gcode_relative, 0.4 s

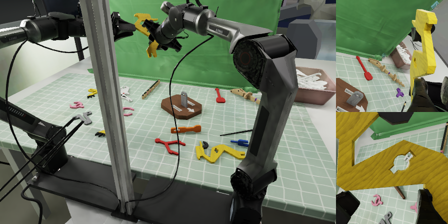R 337 64 329, 60 60 -52, 25 -77 -59, 27. L 311 144 376, 77 -62 -13, -40 -63 66, 22. Camera -390 -207 531, 81 25 -54, 29 -96 0

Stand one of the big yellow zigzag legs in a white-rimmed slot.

T1 G91 G1 X0.0 Y0.0 Z0.0 A0.0 B0.0 C0.0 S0.0
T2 G91 G1 X18.6 Y-14.1 Z-2.8 A-0.5 B-0.2 C0.5 S22.2
